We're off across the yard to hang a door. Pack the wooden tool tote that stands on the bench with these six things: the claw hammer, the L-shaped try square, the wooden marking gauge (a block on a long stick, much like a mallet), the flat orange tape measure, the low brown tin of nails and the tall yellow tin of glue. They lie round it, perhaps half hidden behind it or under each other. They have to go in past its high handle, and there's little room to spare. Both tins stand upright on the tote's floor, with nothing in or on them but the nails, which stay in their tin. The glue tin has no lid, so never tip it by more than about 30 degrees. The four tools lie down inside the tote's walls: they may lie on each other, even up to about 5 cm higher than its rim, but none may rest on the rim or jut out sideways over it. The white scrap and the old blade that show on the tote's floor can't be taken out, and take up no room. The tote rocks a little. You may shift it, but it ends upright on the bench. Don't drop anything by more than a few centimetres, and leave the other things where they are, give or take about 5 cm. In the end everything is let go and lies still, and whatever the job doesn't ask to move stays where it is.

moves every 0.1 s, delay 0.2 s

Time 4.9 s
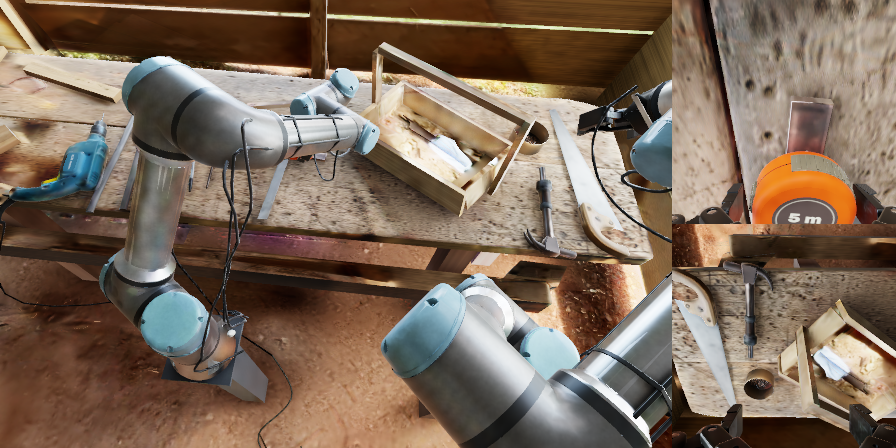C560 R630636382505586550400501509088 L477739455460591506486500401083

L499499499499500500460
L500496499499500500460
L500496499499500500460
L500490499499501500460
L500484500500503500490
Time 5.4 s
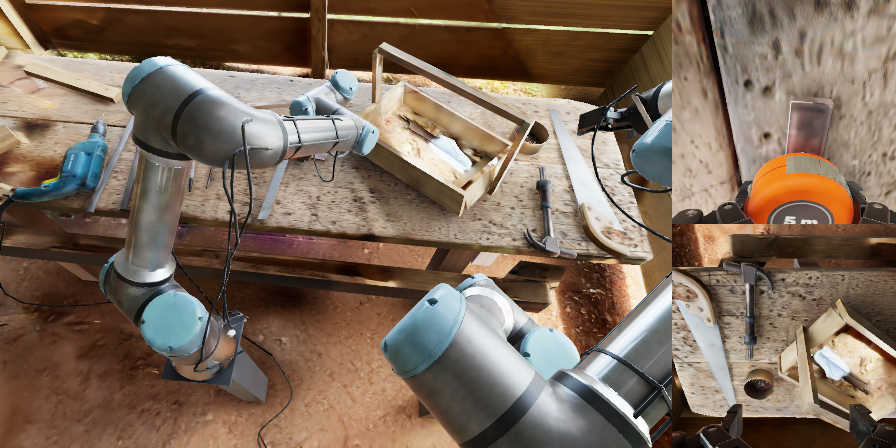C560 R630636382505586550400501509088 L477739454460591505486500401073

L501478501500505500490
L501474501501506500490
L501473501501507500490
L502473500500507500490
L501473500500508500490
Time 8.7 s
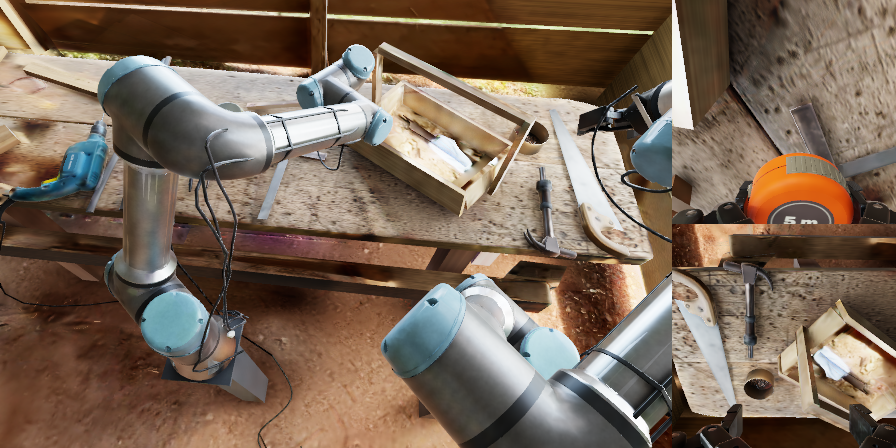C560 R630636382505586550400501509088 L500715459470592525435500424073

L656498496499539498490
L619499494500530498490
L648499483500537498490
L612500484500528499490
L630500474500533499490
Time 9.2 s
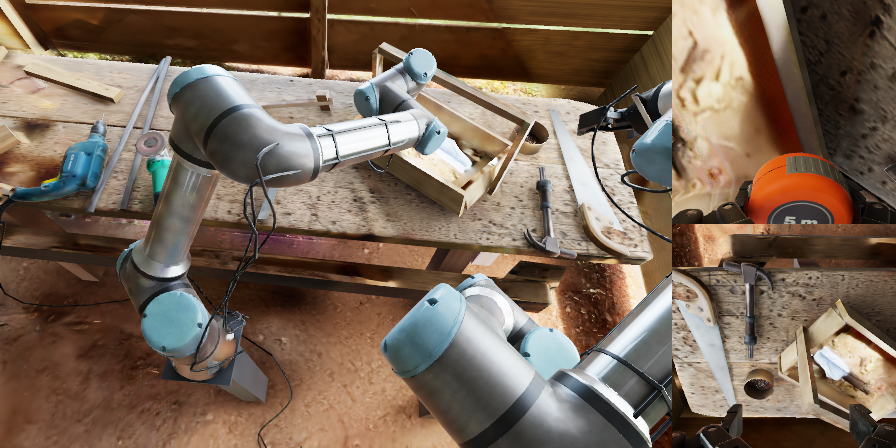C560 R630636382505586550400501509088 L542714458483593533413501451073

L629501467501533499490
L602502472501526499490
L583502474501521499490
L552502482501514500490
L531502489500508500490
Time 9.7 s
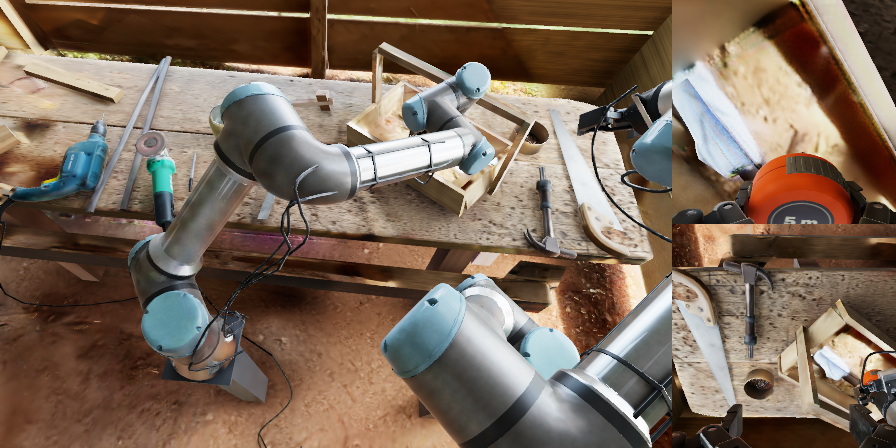C560 R630636382505586550400501509088 L577713449495593537402502481073

L517502494500505500490
L508502497
L504502499
L502502499
L501502500
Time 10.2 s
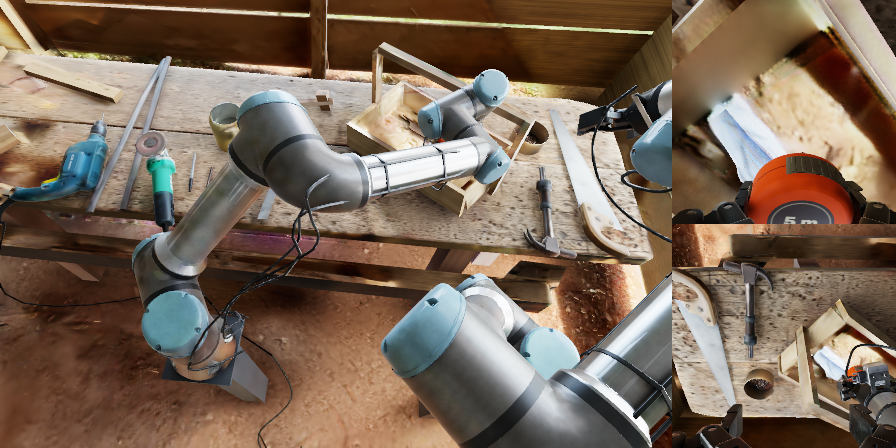C560 R630636382505586550400501509088 L585713446498593537401502488073

hold
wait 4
L499506500
L498512500
L498518499
L498522499
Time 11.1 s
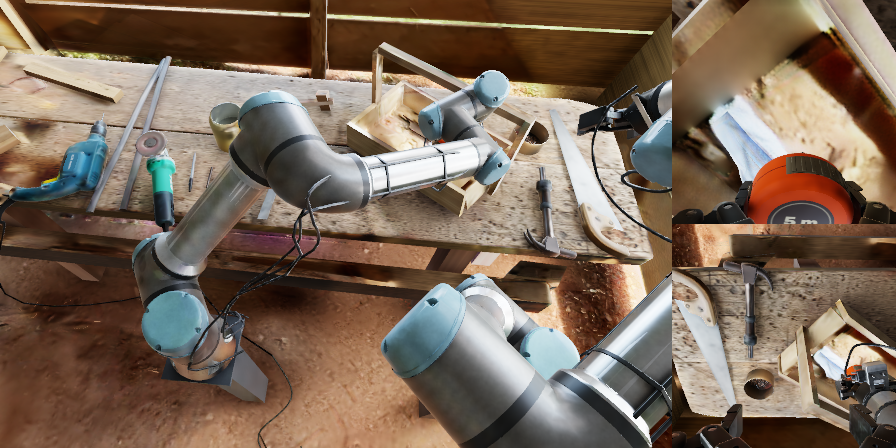C560 R630636382505586550400501509088 L585714446498593537401502489073

L498524499
L498525499
L498525499
L498521499
L498521499
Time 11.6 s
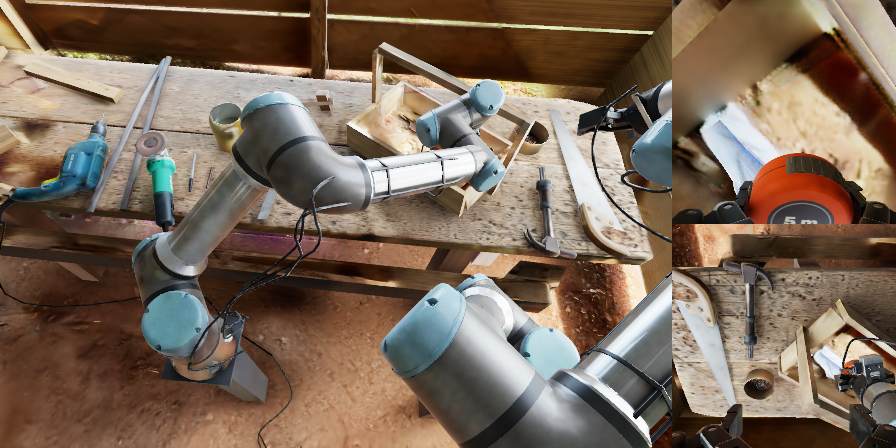C560 R630636382505586550400501509088 L585722445498593537401502489073

L499522499
L499523500
L499524500
L500525500
L500521500
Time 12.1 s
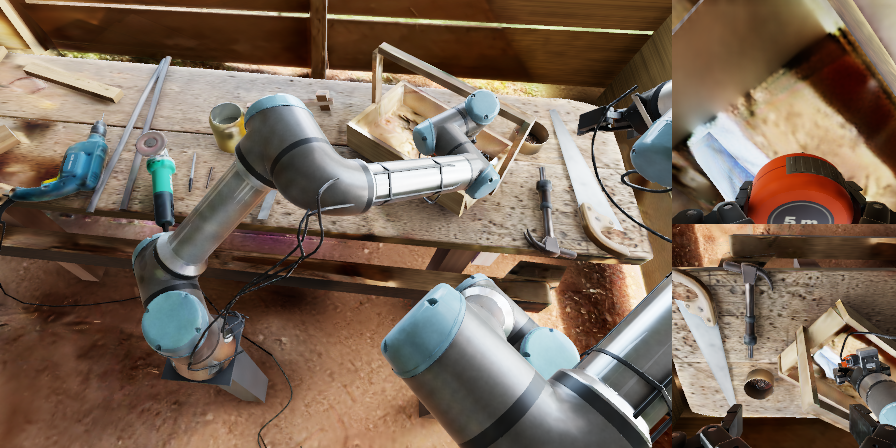C560 R630636382505586550400501509088 L584728445498593537401502489073

L500517500
L499513500
L499509500500499500515
L499507500500499500515
L499504500500499500515
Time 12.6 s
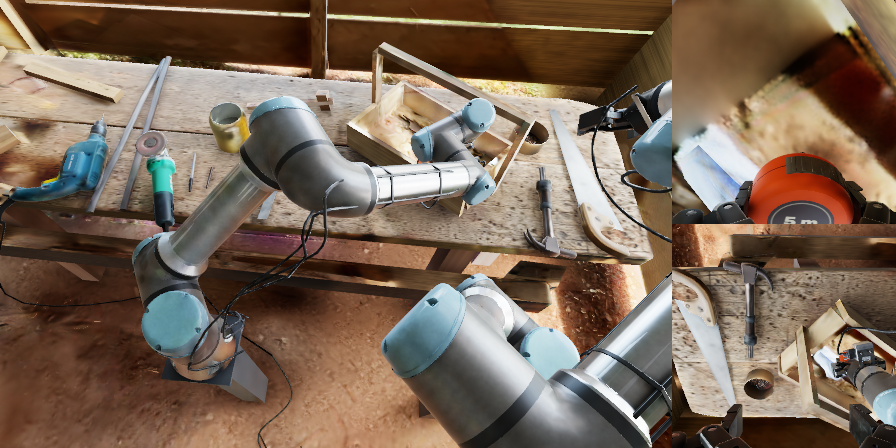C560 R630636382505586550400501509088 L584733445498593537401502488073

L499503500500500500515
L500495500500502501513
L500489500500504501500
L500483500500506501500
L500477500500507500500
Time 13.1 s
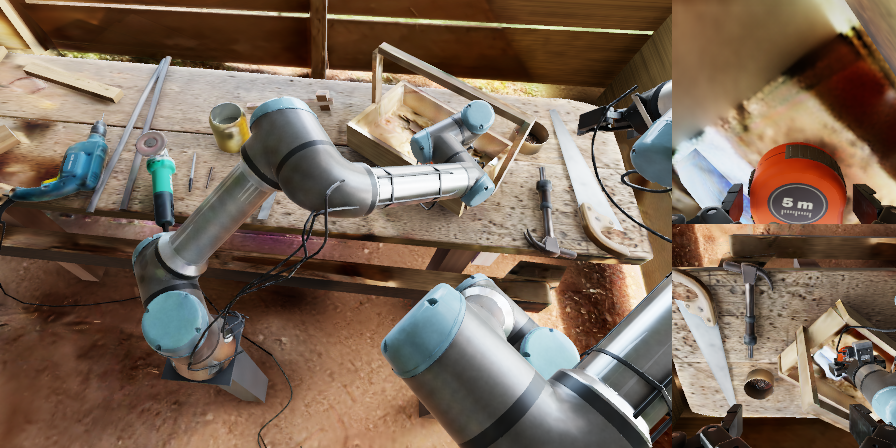C560 R630636382505586550400501509088 L584734445498593537401502489088

L501473500500508500500
L500473500500508500500
L500475500500508500500
L500476500500512500500
L500477500500517500500
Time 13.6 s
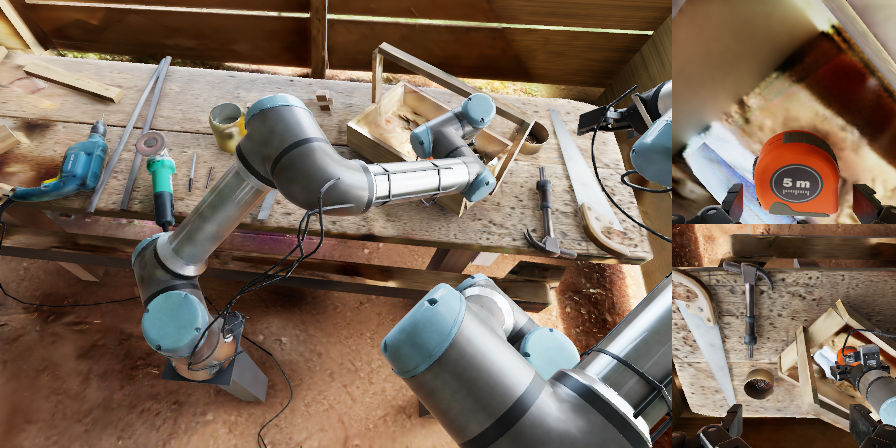C560 R630636382505586550400501509088 L584727445500593538400502496088

L500478500500521500500
L500478500500524499500
L500478500500525499500
L500478500500526499500
L501478500500526500500
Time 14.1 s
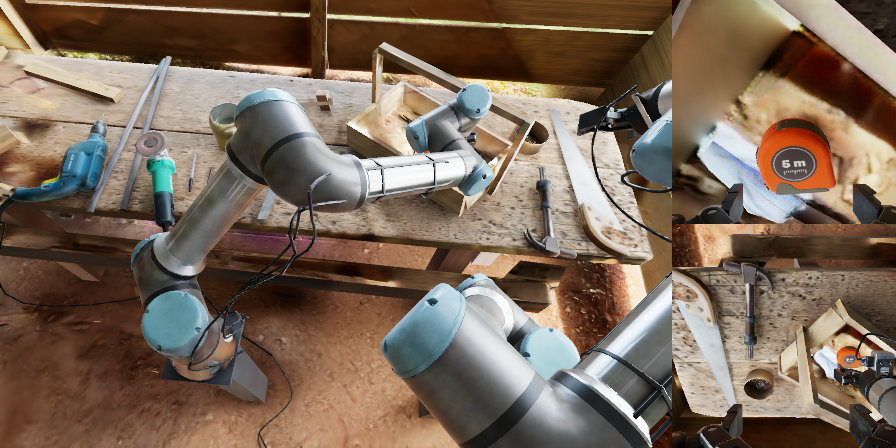C560 R630636382505586550400501509088 L585721445509593536402502518088

L501478500500526500500
L501478500500526500500
L501478500500526500500
L500478500500527500500
L500478499500527500500
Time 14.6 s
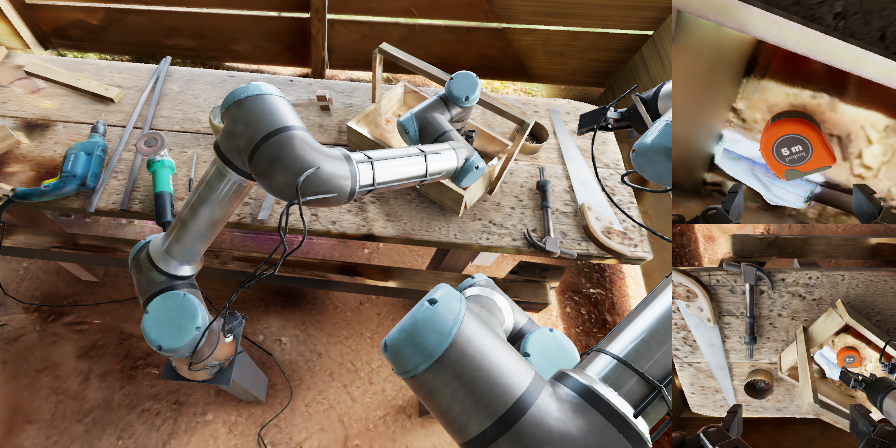C560 R630636382505586550400501509088 L585715445517593533409502542088

L500478499501527500500
L500478499501526499500
L500478499501526499500
L500479500500526499500
L500480500500524500466
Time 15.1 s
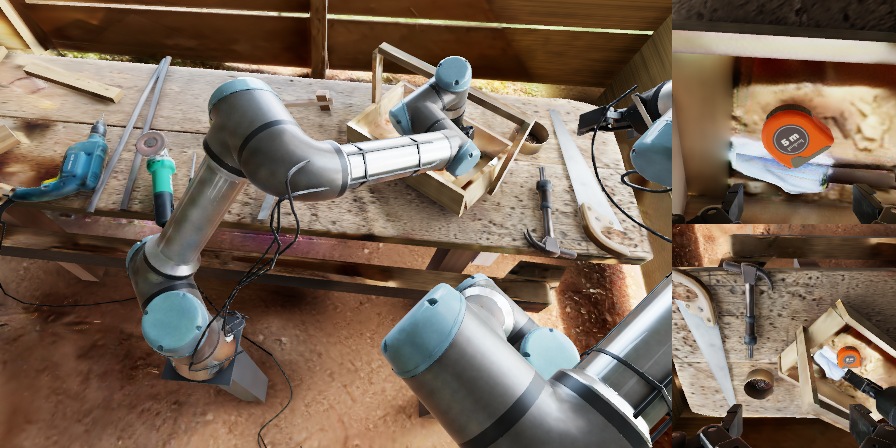C560 R630636382505586550400501509088 L585709445526593527424502565088

L501481500500522500466
L501485500500516500466
L501489500500511500490
L500492500500506500480
L500494500500503499495
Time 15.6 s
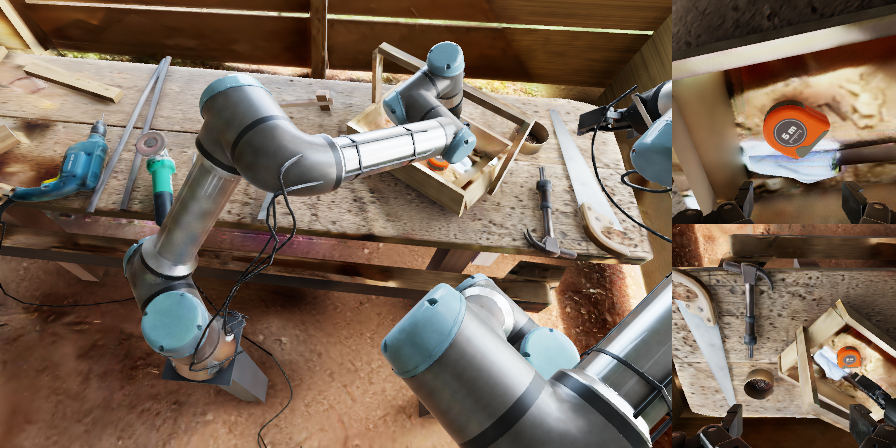C560 R630636382505586550400501509088 L585705445531593520440502580059

L500495500
L500496500
L500497500
hold
hold
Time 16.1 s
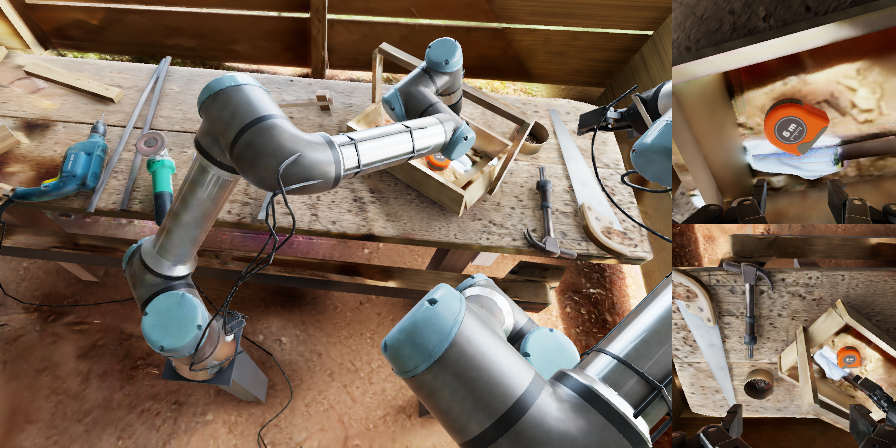C560 R630636382505586550400501509088 L585704445532593520443503582054

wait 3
L497501502500501501500
L489503505501502502500
L476506510501505504500
L459510516501508505500
L441514522501512507500
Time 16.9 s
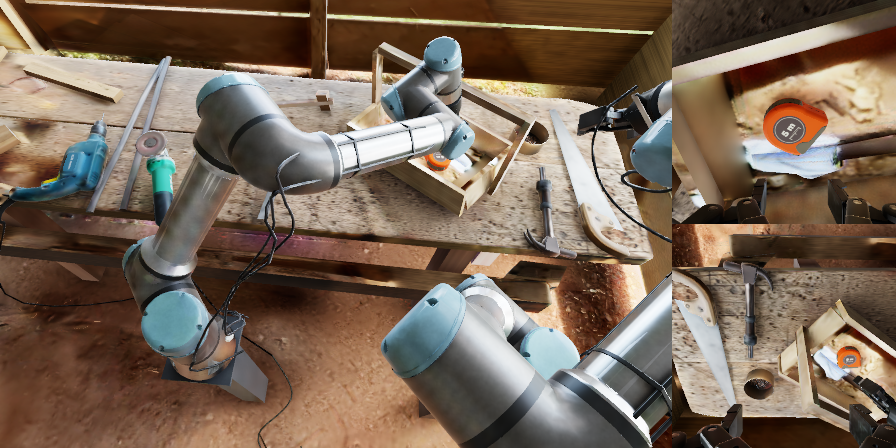C560 R630636382505586550400501509088 L584704446532593520443502582054

L425518525501515508500
L410521527501518510500
L397524527500521510500
L386525525499524511500
L377527521499525510500
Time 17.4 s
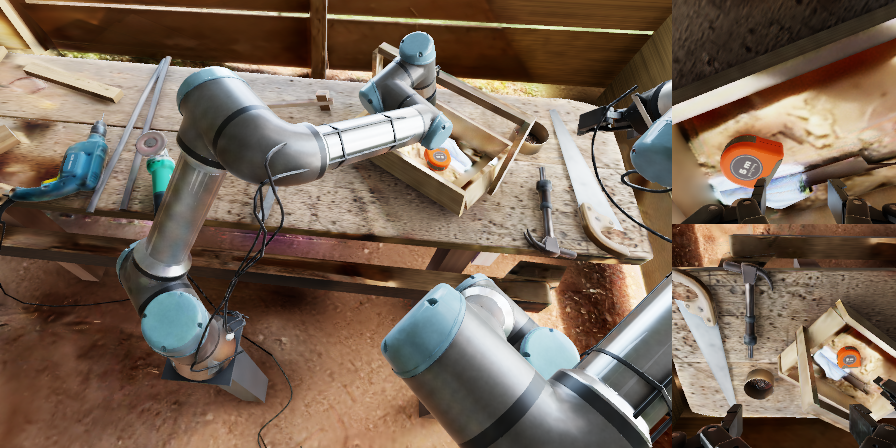C560 R630636382505586550400501509088 L560710455526595516458496591054

L372527515498527510500
L401521509498521507500
L401521504498521506500
L400521499497521505500
L393522495497523505500
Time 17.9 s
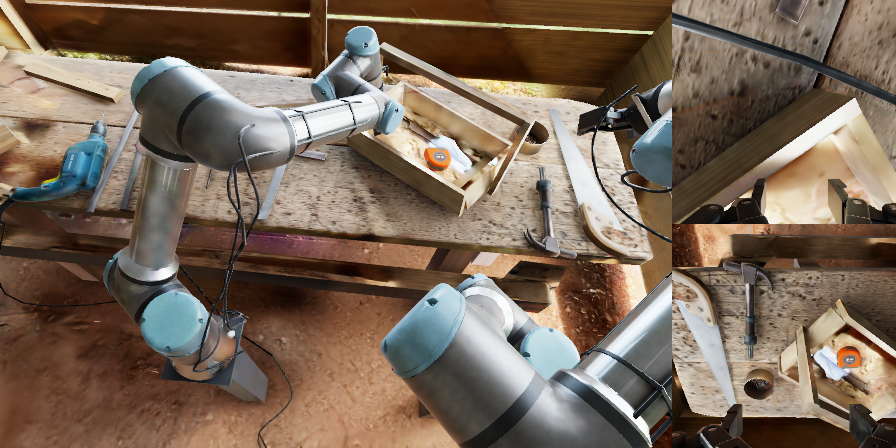C560 R630636382505586550400501509088 L529716460520597510480494598054

L389523490496524504500
L392522485496524503500
L400520482496522502500
L411518480496520501500
L424515480497517501500
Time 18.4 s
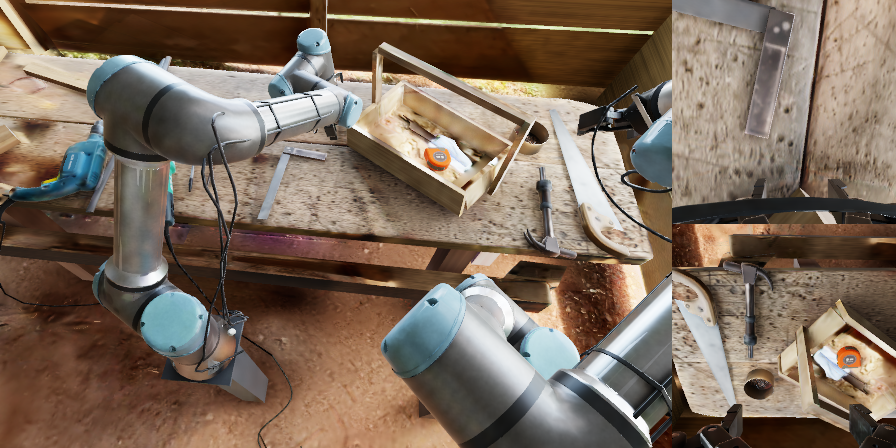C560 R630636382505586550400501509088 L497723459517598502504497600054

L439512482497514500500
L456509486498511500500
L472505491499507500500
L485503495499504500500
L492502497
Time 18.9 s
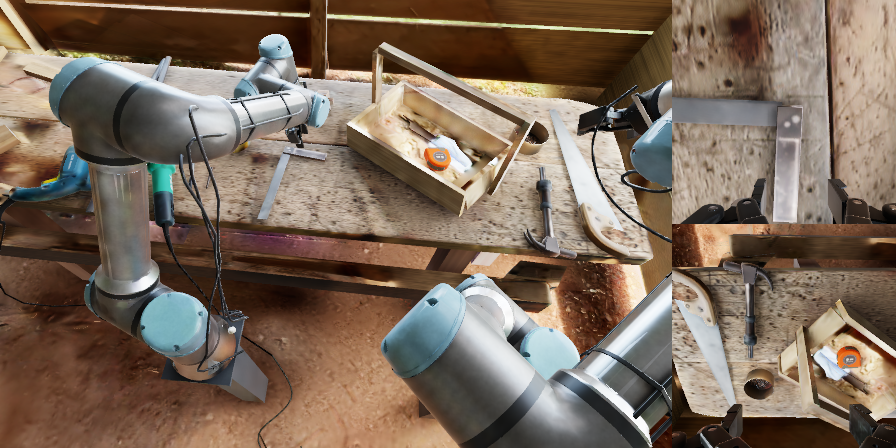C560 R630636382505586550400501509088 L477727455517599497519500598054

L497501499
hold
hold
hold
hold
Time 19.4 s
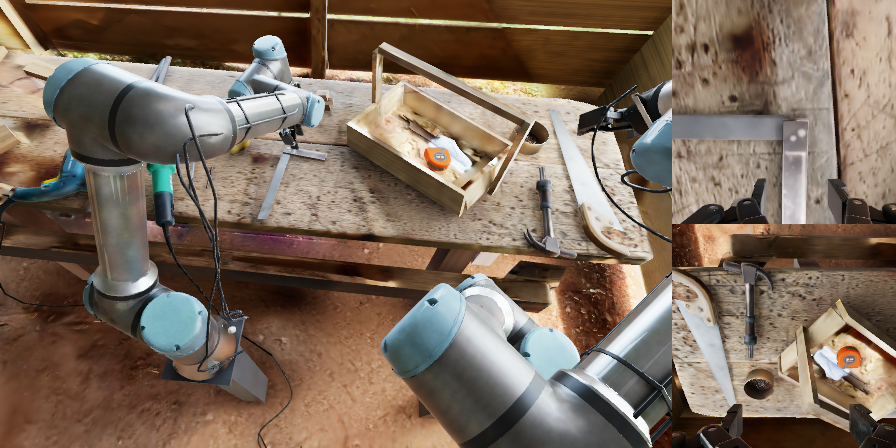C560 R630636382505586550400501509088 L475727454517599496521501598054

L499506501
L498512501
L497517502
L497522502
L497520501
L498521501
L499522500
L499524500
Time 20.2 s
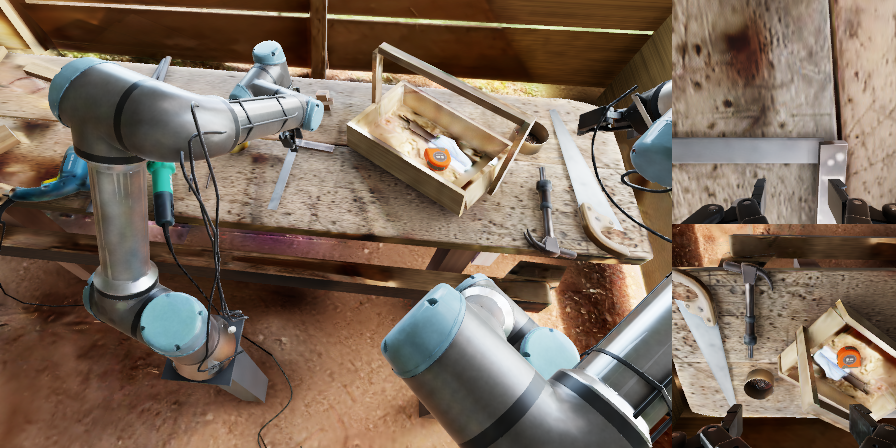C560 R630636382505586550400501509088 L475732455517599496521500598054

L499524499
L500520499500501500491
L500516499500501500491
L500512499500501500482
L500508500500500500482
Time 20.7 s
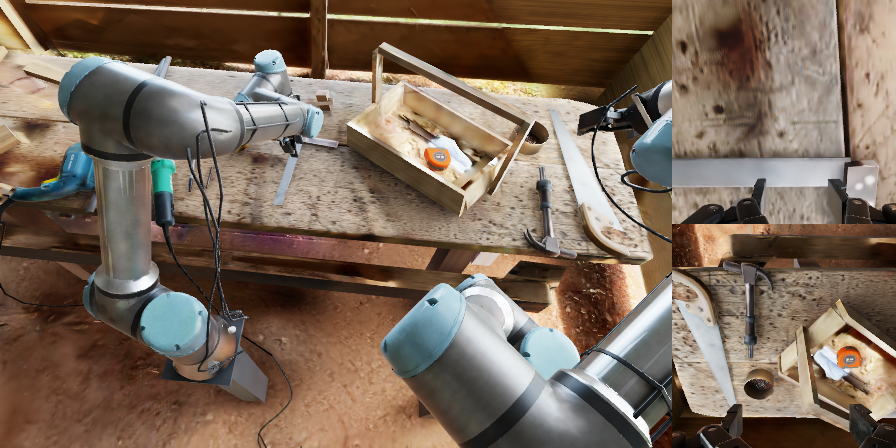C560 R630636382505586550400501509088 L475738455517599496521500598054

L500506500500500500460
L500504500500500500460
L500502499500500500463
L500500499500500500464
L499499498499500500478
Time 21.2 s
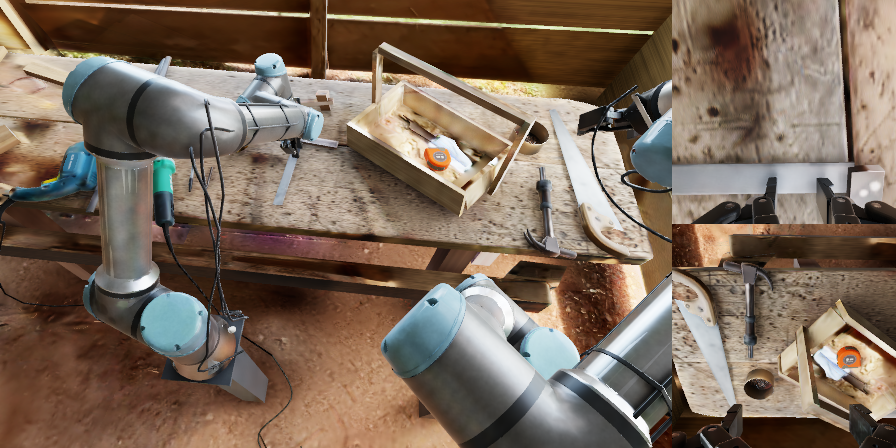C560 R630636382505586550400501509088 L475740455517598496522500598022

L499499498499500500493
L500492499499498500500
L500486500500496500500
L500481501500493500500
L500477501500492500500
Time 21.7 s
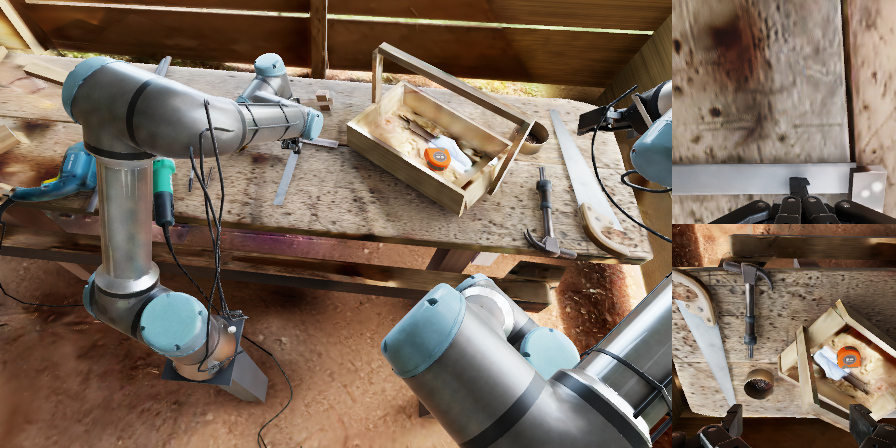C560 R630636382505586550400501509088 L475739455517598495521501598000

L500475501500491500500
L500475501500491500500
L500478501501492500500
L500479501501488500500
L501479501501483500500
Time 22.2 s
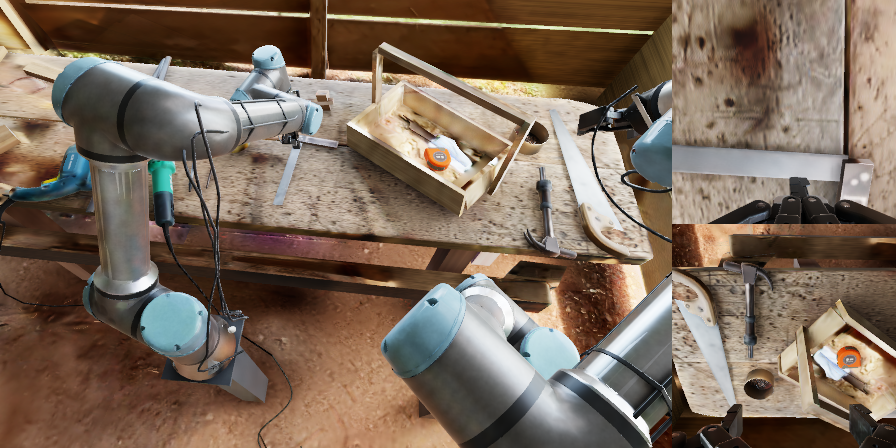C560 R630636382505586550400501509088 L474732455517598497513501599000

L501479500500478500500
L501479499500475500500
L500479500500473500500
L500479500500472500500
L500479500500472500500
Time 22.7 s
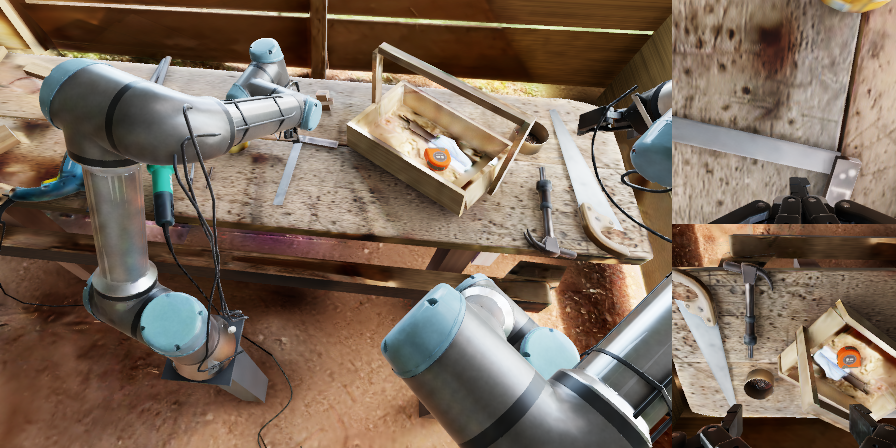C560 R630636382505586550400501509088 L475726455517598501492501600000

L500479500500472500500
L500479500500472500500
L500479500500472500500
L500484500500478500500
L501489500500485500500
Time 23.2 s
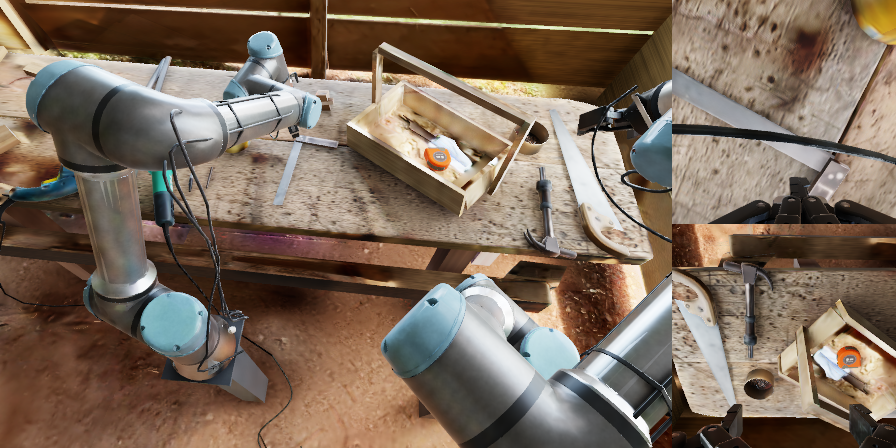C560 R630636382505586550400501509088 L474720455516598505464501593000

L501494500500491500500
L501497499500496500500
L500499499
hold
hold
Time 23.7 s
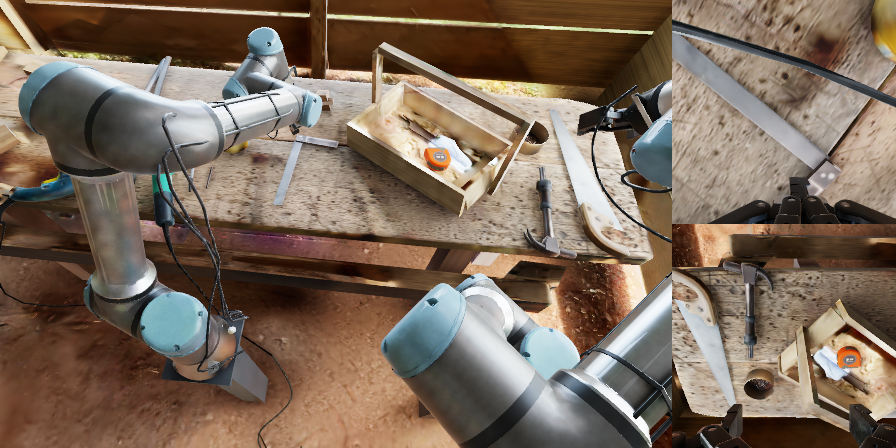C560 R630636382505586550400501509088 L474717456516598507452501588000

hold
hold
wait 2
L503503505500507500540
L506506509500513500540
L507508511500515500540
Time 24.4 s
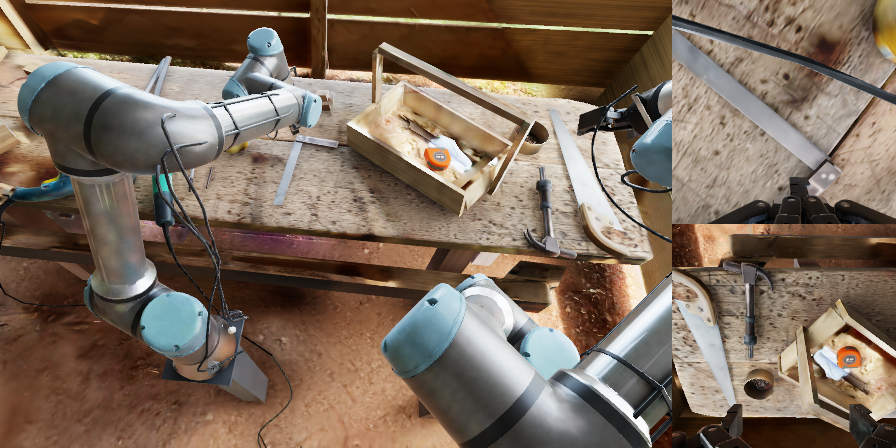C560 R630636382505586550400501509088 L474717455516598508452501588000

L509510513500519500540
L509511514500521500540
L509511513500520500525
L508511513500520500513
L508510513500519500514
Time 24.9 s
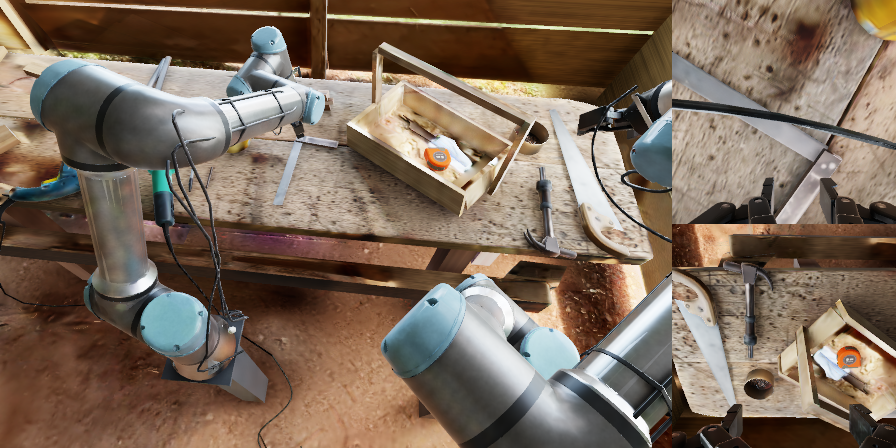C560 R630636382505586550400501509088 L477720459517598505470501595041

L507509512500518500500
L507509511500517500500
L506508511500515500500
L506508510500514500500
L505507509500513500500
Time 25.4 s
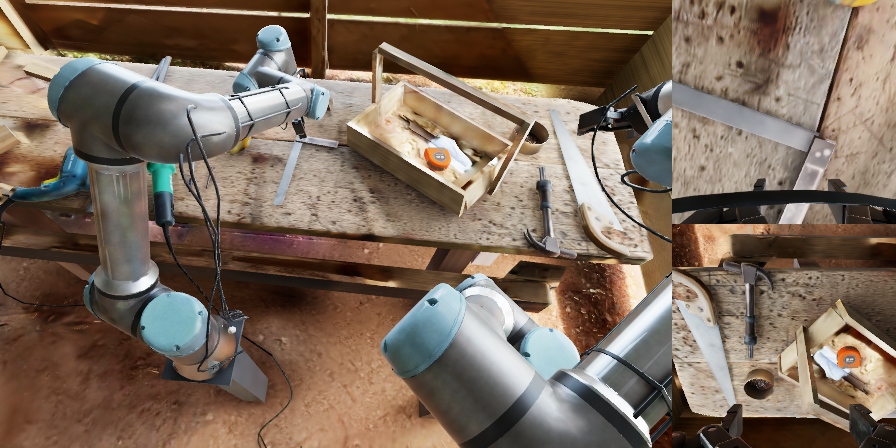C560 R630636382505586550400501509088 L480722462517598502488500599054

L505506508500512500500
L504506507500510500500
L504505507500509500500
L503505506500508500500
L503504505500507500500
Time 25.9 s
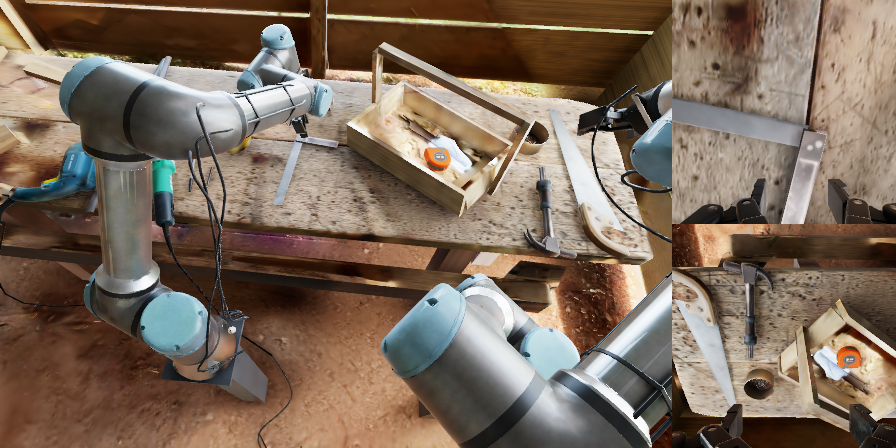C560 R630636382505586550400501509088 L481724464517598500501500600054

L502504505500506500500
L502504504500506500500
L502504504500505500500
L502503504500505500500
L502503504500505500500
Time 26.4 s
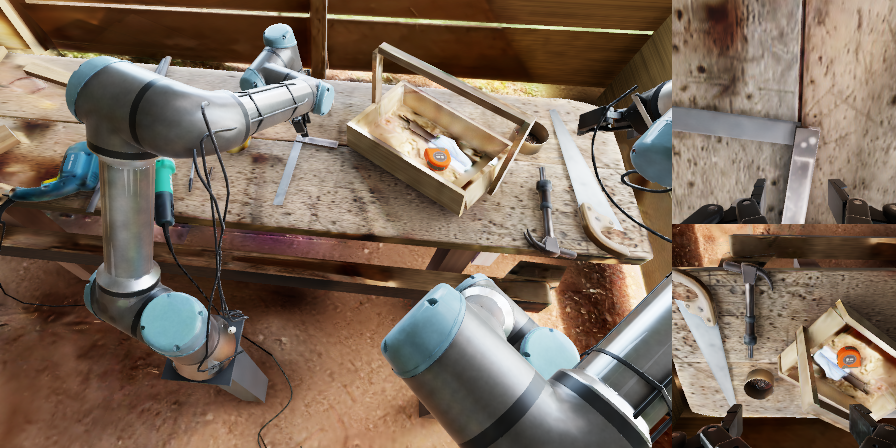C560 R630636382505586550400501509088 L482725465517598499508500600054

L502503504500505500500
L502503503500505500500
L502503503499504500500
L502503503499504500500
L502503503499504500500
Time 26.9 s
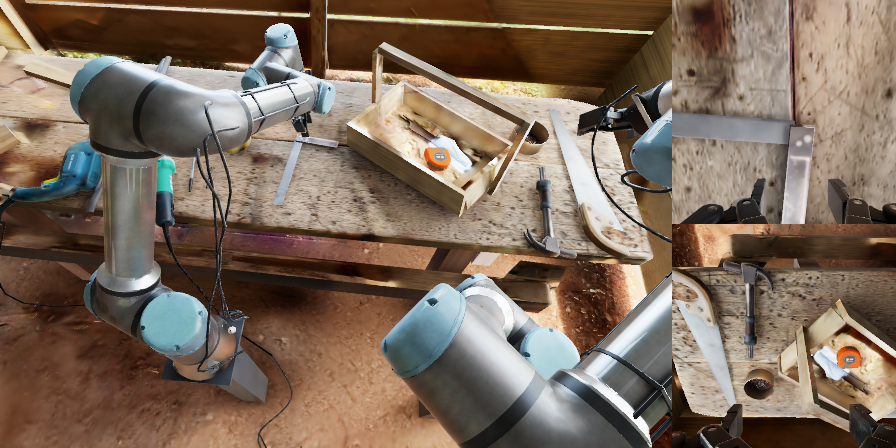C560 R630636382505586550400501509088 L483726466517598498513499599054

L502503504500504500500
L501503504500504500500
L501503503500504500500
L501502502500503500500
L500502502
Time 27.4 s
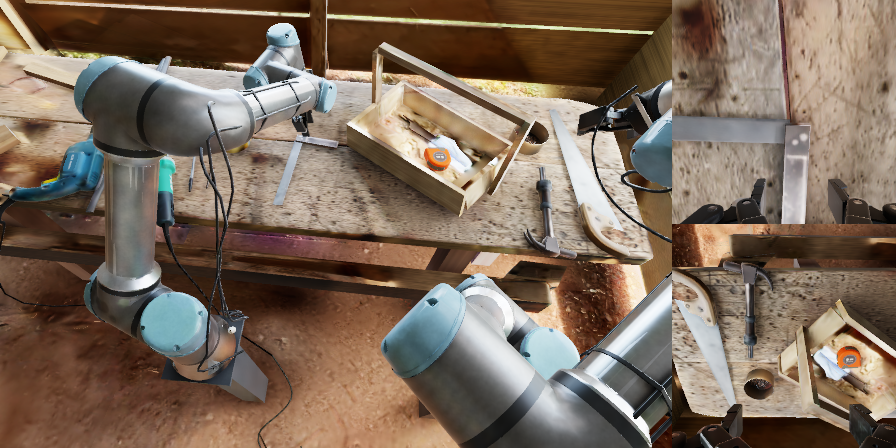C560 R630636382505586550400501509088 L483726467517598497518500598054

hold
hold
hold
hold
hold
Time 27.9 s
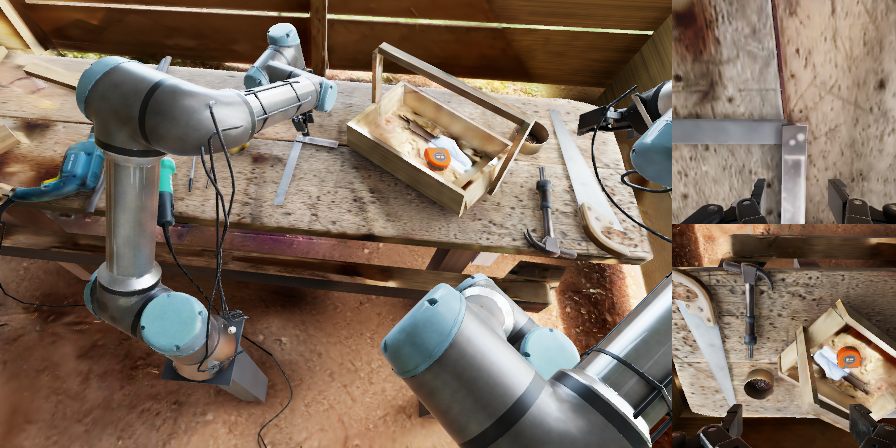C560 R630636382505586550400501509088 L484727468517598497520500598054

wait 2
L501506500
L501512500
L501517500
L501522499499501501500
L501524499
L501525499
L501526499
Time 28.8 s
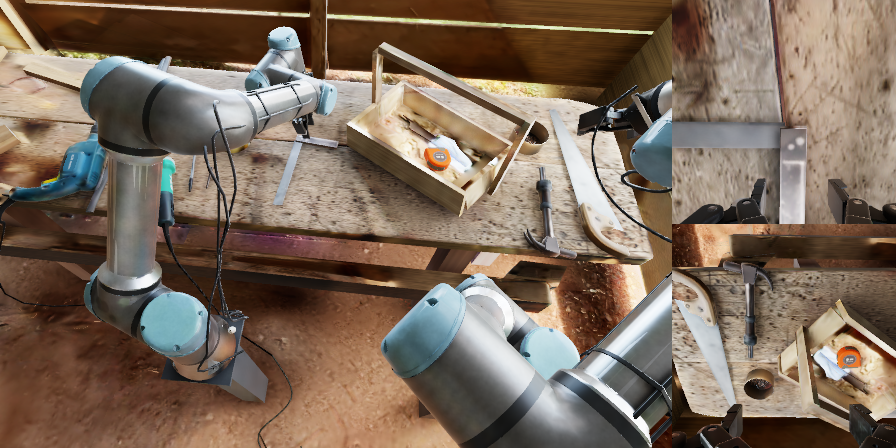C560 R630636382505586550400501509088 L484731468517598497520500598054

L501521499
L500519499
L500516499
L500513499500500500491
L500511499500500500491
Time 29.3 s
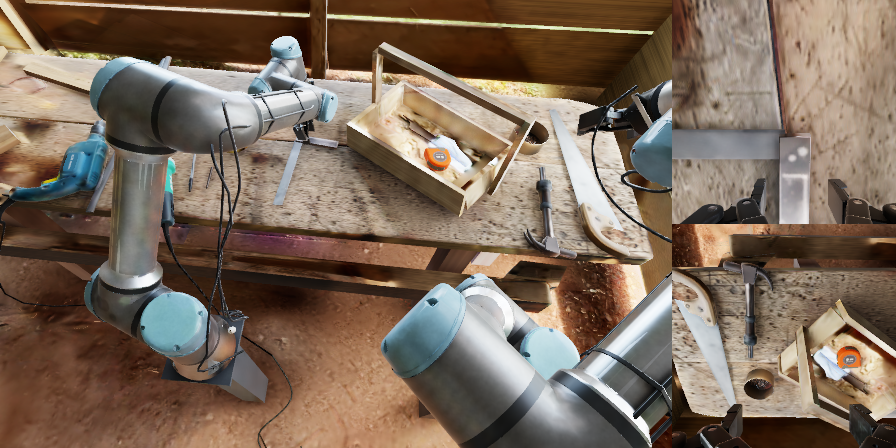C560 R630636382505586550400501509088 L484737468516599496520501598054

L500508499500500500482
L500506499500500500482
L500505499500500500460
L500504499500500500460
L500502499500500500463
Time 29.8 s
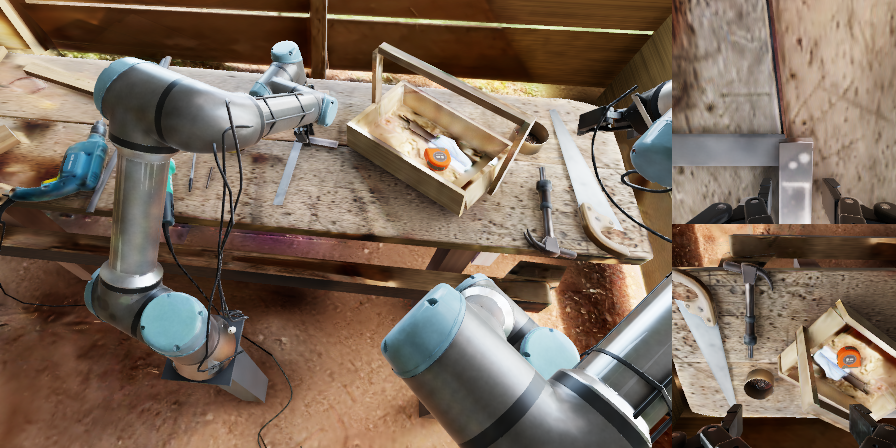C560 R630636382505586550400501509088 L484740468516599496520501598037

L500499499500500500464
L500498499500500500472
L500498499500500500472
L500492499500498500472
L500486499500496500490
L501480500500494500490
L501476500500493500490
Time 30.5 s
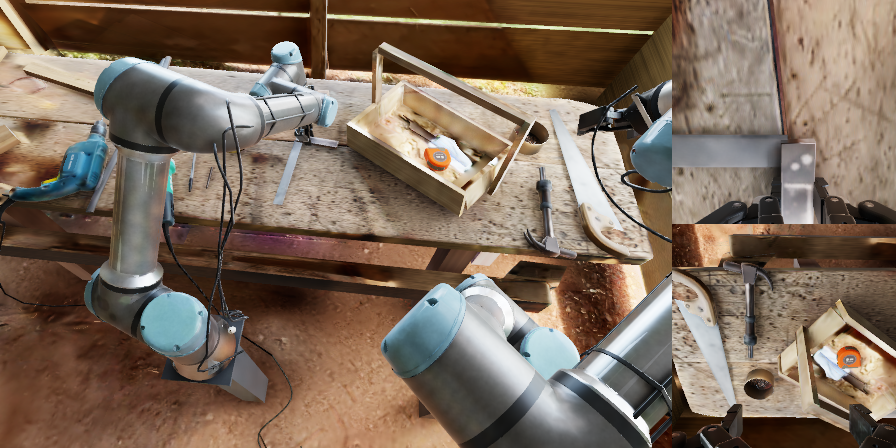C560 R630636382505586550400501509088 L484740468517599496519501598028

L501474501500492500490
L501473502500492500490
L501476502500493500490
L501478501501488500490
L501478501501483500490
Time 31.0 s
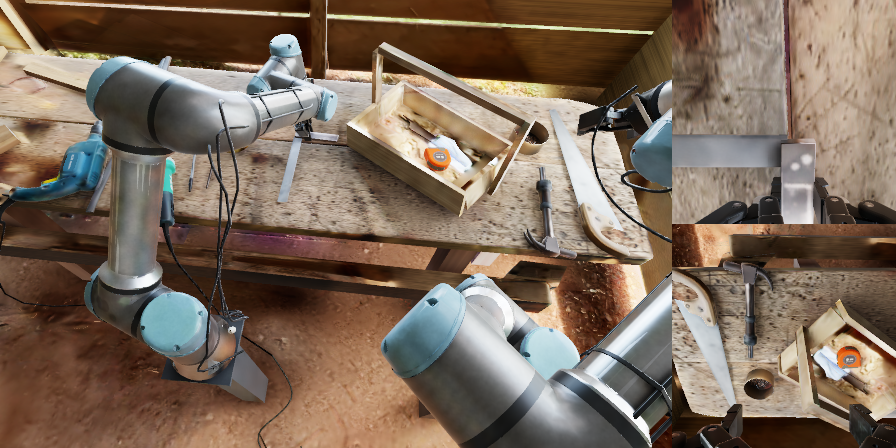C560 R630636382505586550400501509088 L484733468517599497511501599028

L501478501501479500490
L501479501501476500490
L501478501500474500490
L501478501500473500490
L500478501500473500490
